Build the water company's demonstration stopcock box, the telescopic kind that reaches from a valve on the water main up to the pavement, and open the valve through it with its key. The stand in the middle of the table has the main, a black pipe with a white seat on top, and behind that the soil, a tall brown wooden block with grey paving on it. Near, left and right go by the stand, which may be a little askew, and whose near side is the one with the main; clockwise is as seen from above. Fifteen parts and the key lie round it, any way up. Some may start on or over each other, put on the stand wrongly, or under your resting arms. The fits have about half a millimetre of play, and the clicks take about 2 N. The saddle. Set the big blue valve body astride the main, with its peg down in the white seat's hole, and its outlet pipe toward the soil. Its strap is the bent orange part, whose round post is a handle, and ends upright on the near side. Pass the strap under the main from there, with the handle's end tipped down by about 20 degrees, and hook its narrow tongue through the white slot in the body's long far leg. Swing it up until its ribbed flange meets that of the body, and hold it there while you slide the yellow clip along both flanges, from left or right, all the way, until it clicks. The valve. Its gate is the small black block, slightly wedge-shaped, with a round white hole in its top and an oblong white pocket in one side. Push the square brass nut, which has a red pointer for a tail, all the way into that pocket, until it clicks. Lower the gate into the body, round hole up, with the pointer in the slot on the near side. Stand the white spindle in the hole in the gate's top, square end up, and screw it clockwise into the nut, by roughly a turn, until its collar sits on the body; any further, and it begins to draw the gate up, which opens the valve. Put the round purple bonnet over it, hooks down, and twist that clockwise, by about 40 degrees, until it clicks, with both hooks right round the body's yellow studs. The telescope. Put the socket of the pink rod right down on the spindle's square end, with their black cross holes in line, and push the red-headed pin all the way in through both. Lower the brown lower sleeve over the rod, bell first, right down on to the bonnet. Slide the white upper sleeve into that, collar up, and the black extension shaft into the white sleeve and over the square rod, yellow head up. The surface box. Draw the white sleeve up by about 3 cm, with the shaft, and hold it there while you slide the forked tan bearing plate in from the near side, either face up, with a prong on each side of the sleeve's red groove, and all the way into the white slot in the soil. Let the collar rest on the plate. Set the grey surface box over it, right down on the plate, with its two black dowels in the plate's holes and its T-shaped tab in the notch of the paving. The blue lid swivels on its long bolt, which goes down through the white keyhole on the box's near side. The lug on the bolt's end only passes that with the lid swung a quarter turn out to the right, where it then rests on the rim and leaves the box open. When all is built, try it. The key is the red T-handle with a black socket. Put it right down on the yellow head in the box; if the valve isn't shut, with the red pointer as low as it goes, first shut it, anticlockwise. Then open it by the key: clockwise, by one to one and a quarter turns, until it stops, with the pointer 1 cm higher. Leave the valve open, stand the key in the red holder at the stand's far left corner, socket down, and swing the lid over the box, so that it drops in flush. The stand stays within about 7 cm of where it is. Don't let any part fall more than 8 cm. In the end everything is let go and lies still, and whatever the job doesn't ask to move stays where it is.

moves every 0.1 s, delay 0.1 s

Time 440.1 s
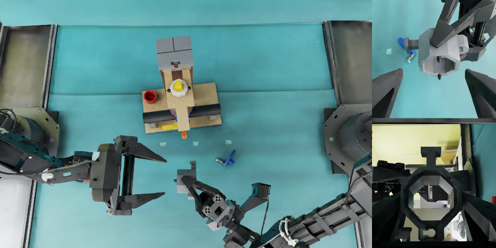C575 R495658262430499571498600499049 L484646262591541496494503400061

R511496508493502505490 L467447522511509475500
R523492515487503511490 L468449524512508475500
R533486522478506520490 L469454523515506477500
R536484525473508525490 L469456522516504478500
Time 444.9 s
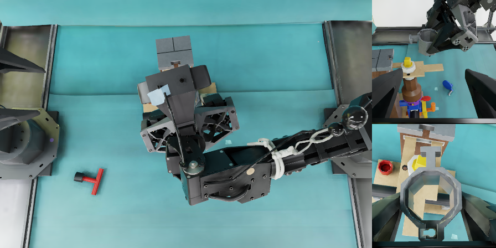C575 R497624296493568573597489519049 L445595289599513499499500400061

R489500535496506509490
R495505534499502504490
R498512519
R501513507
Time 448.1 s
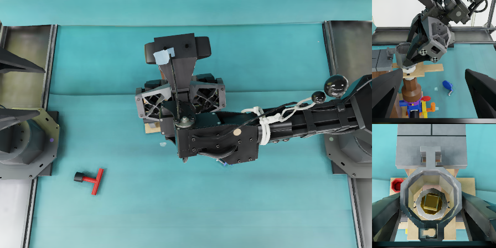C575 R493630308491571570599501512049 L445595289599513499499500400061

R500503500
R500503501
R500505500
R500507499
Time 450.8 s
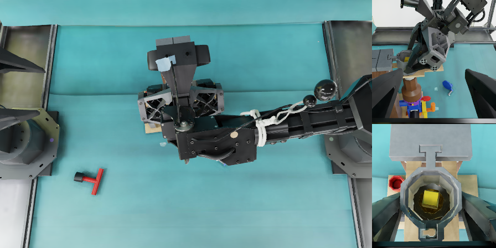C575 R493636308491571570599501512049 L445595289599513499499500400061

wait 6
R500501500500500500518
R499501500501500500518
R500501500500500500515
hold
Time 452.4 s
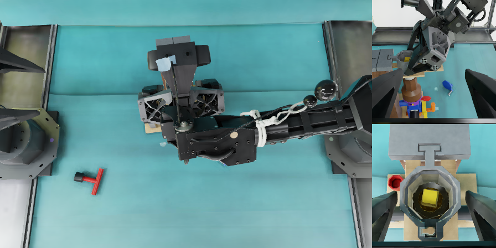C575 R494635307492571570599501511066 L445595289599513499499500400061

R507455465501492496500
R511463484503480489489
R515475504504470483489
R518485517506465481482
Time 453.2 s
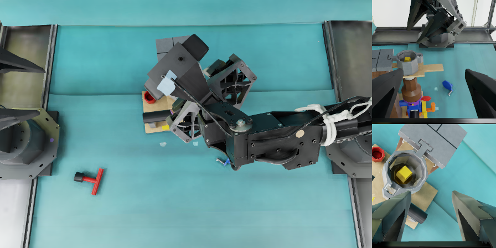C575 R503620304475569568567462564036 L445595289599513499499500400061

R517509506510464480500
R517513503511465481500
R516517500511464481500
R516521496512464481500
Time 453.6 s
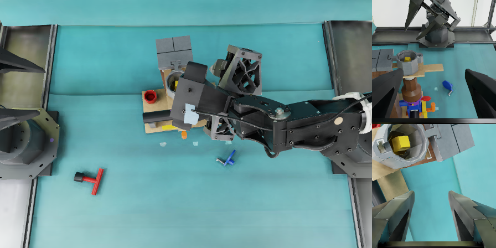C575 R509624305463569562519440578032 L445595289599513499499500400061

R516524495512465482500
R516528491512465482500
R516530488513465482500
R515534484513464482500
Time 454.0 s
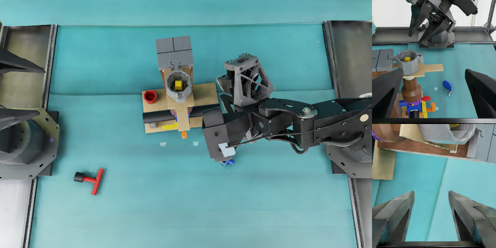C575 R515631304453569555469429564032 L445595289599513499499500400061

R514537482513464483500
R515540478513463483500
R515542476513463483500
R514545472513463483500
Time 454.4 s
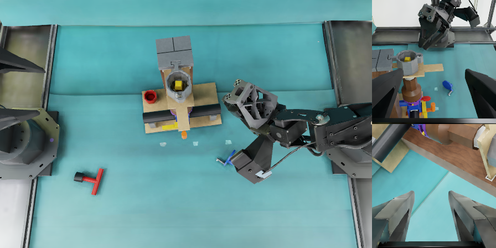C575 R520643299446572544432432527032 L445595289599513499499500400061

R514547471513463483500
R515549470513462483500
R516551469513463483500
R516553467513463483500
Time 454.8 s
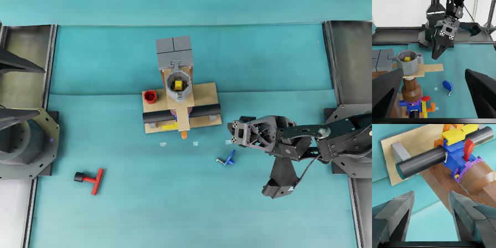C575 R525657290443576531418447479032 L445595289599513499499500400061

R517557466513462482500
R516557466512464483500
R516556467510467483500
R510548477507478487500
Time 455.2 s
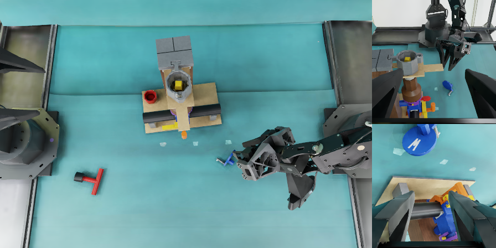C575 R529674278446582519430469435032 L445595289599513499499500400061

R504539487504488491500
R502525495502494495500
R504515498500498497500
R505510499
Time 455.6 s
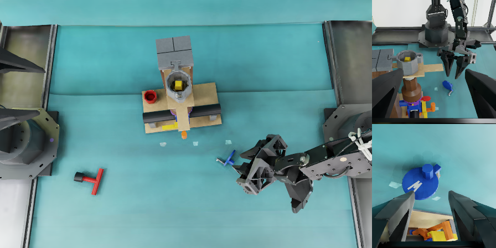C575 R529684274450585515440478423032 L445595289599513499499500400061

R505510501500501497500
R505509500500501497500
R505508500
R504506500
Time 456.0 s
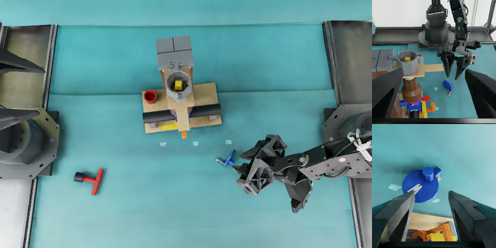C575 R530685274451586515440479423032 L445595289599513499499500400061

R503504500
R502503500
hold
hold
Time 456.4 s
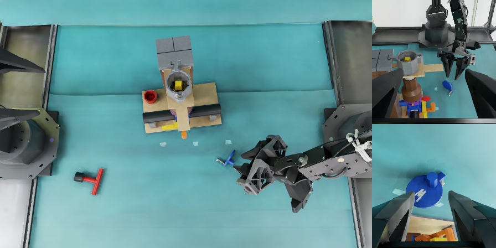C575 R530686274452586515439479423032 L445595289599513499499500400061

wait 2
R497500501
R494501502499501501500
R492502503
R491502503
R490503503
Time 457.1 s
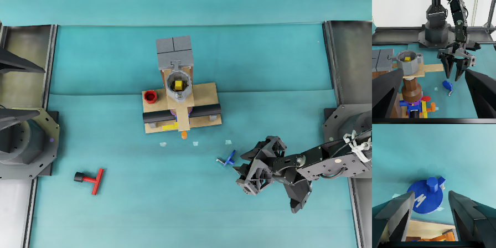C575 R530688274453587514439479423032 L445595289599513499499500400061

R491501502
R491501502500501502500
R490502503
R491501502
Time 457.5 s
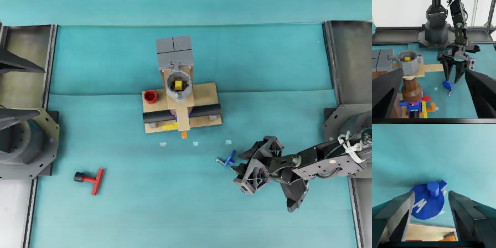C575 R529690274453587515439479424032 L445595289599513499499500400061

R491501502
R490501502
R490500502
R490501503
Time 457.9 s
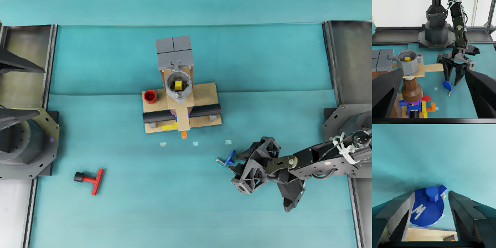C575 R528692274453587515439479424032 L445595289599513499499500400061

R491502503501500502500
R491501502
R494501502
R497501502
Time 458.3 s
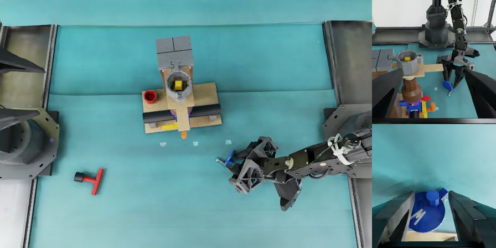C575 R527694275452586516439480424032 L445595289599513499499500400061

R498500502
R499502502
R499503502
R500503503
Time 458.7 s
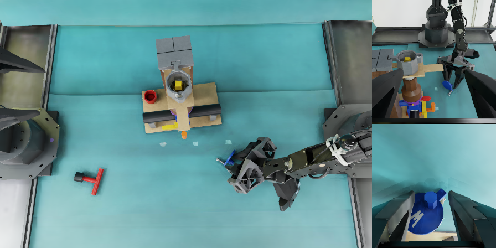C575 R526694275451586515439479424032 L445595289599513499499500400061

R501503503
R501504503
R500500500
R500500500
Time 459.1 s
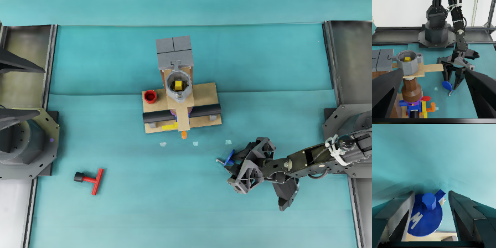C575 R526694275450585515440478423032 L445595289599513499499500400061

hold
hold
hold
hold
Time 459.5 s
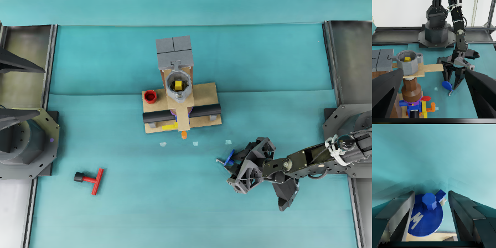C575 R526694275451586515439479424032 L445595289599513499499500400061

R499499501500500501469
R499499502500500501469
R500499501500500500482
R500500501500500500491
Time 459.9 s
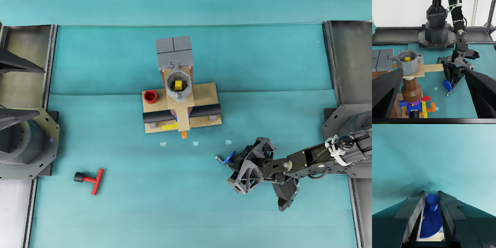C575 R525694274450585515439478424011 L445595289599513499499500400061

R500500501500500500491
R500500501501500500491
hold
hold
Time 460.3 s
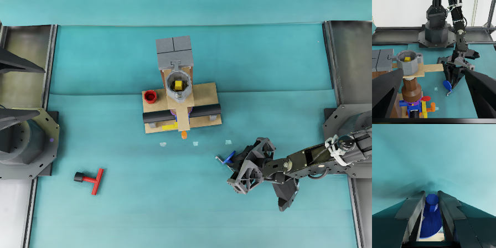C575 R526694275450585515439478423011 L445595289599513499499500400061

hold
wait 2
R498485499498502501491
R496471497497503502491
R487448493488515506491
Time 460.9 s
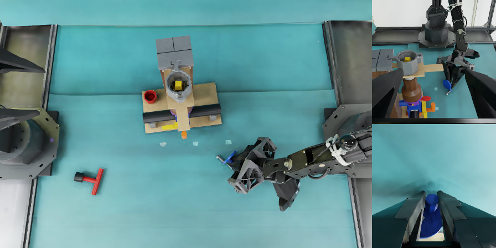C575 R526693275451586516439479424011 L445595289599513499499500400061

R479432490481526509491
R476427491474531508491
R477427494470532506491
R476428500467532503491
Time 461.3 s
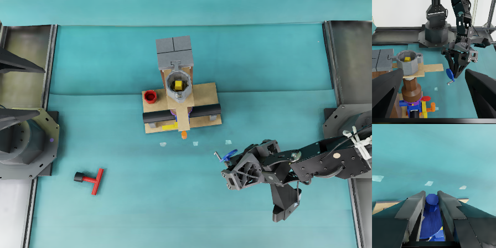C575 R521673272450586512422461451010 L445595289599513499499500400061

R476430503466530502491
R476432507463528501491
R477433509462526500491
R475432514460523501491
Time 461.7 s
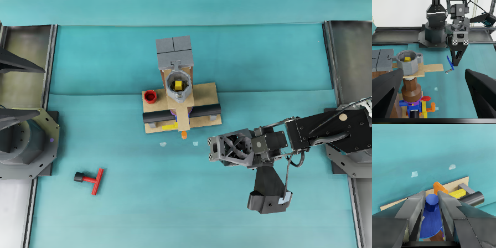C575 R514653274453588495412453502010 L445595289599513499499500400061

R475433518459521501491
R475435524458518502491
R474438528457515503491
R474438534457512506491
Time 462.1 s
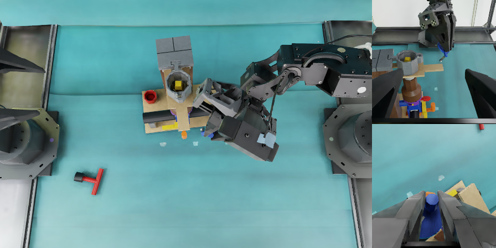C575 R507633281450580466417467545010 L445595289599513499499500400061

R474439538456509509491
R478449537463506510491
R482459536469504511491
R488479520482502509491
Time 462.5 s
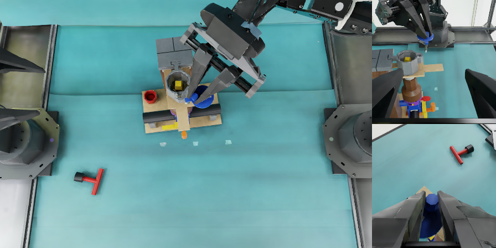C575 R499618295441553439425491565010 L445595289599513499499500400061

R493494508492501506491
R496500499498500504491
R498504498498500503491
R499500498499500503491
